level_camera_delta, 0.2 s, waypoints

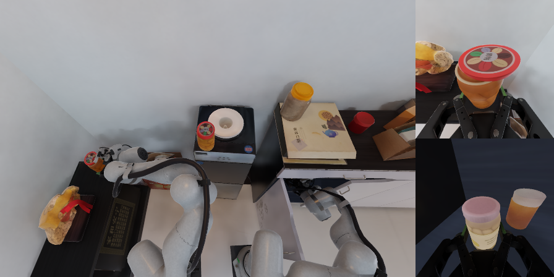R 540 1256 456, -31 24 92, 95 0 32, 72. L -652 968 398, -88 47 -1, -1 0 100, 75. Camera 1305, -3 86 51, 100 4 0

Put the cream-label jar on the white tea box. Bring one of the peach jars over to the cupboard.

R507480471504501502459 L533475491497510499459
